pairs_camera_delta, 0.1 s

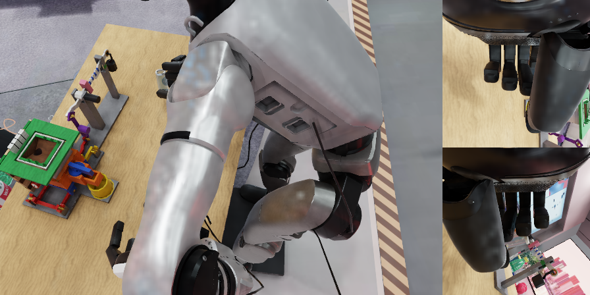R -144 -149 803, -85 15 50, -26 70 -66, 23, tips 5 93 209, -10 163 199, -14 79 131, -32 79 122, -51 87 115. L -162 129 617, -41 -76 51, 79 -58 -22, 60, tips -52 -76 189, -71 -190 183, -50 -79 119, -66 -78 108, -83 -83 96. Camera 879, 0 -49 -87

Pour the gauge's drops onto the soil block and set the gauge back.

R: position x=+16 y=+1 z=+22 rotation rx=+7.4 ry=-0.8 rz=-1.3 grip=-23 thumb thumb_x=+0 thumb_y=-1 thumb_z=+0 index index_x=+0 index_y=-1 index_z=+0 middle middle_x=+0 middle_y=+0 middle_z=+0 ring ring_x=+0 ring_y=+0 ring_z=+0 | L: position x=+0 y=+0 z=+0 grip=+2 index index_x=+0 index_y=+0 index_z=+0 middle middle_x=+0 middle_y=+0 middle_z=+0
